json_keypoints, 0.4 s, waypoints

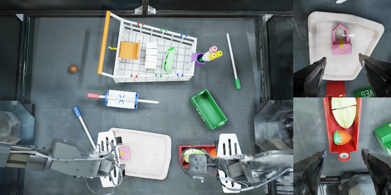R -85 -228 105, -1 3 -100, 100 1 -1, 59. L -76 75 63, 2 -18 -98, 99 11 0, 58. Camera 0 1 862, 14 -1 -99, 0 -100 1
{"right": {"points": [-83.3, -230.6, 225.1, -124.6, -227.8, 105.7, -45.2, -227.4, 104.6]}, "left": {"points": [-78.3, 97.0, 181.0, -37.3, 79.0, 63.0, -115.0, 70.8, 63.1]}}

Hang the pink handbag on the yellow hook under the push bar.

{"right": {"points": [-84.4, -229.3, 224.2, -124.1, -230.4, 104.0, -43.6, -229.3, 104.4]}, "left": {"points": [-78.4, 96.8, 181.0, -37.1, 78.9, 63.0, -115.1, 70.8, 63.0]}}
